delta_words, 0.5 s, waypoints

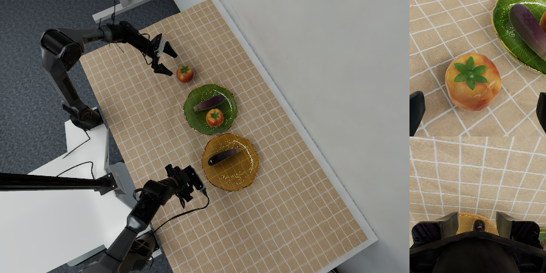R -71 819 31, 28 94 20, -57 -1 82, 55. L -147 835 532, 74 63 -24, -14 -21 -97, 101. Camera 942, 0 97 23, 100 0 0

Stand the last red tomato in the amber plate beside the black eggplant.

R right 0 open 1 L right 52 down 71 near 12 tipaway 0 open 1
